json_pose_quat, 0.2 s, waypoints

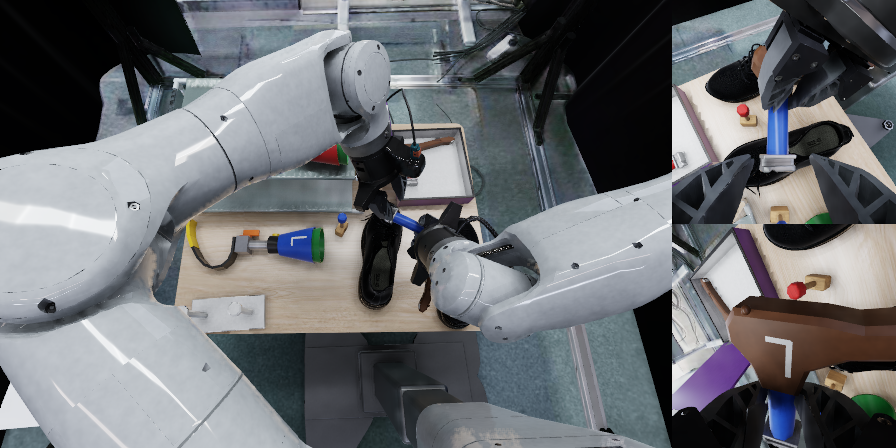R 346 45 231, 57 3 -82, -76 41 -51, 21. L 377 95 272, -29 -39 -87, -86 50 7, 42. Camera 165 202 792, 32 0 -95, -1 -100 0
{"right": {"position": [0.346, 0.045, 0.231], "rotation": [0.258, -0.524, 0.798, -0.150], "gripper": 0.021}, "left": {"position": [0.377, 0.095, 0.272], "rotation": [0.233, 0.492, -0.833, 0.096], "gripper": 0.042}}

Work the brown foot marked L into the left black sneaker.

{"right": {"position": [0.346, 0.047, 0.235], "rotation": [0.262, -0.525, 0.796, -0.150], "gripper": 0.000}, "left": {"position": [0.376, 0.094, 0.270], "rotation": [0.232, 0.491, -0.834, 0.095]}}
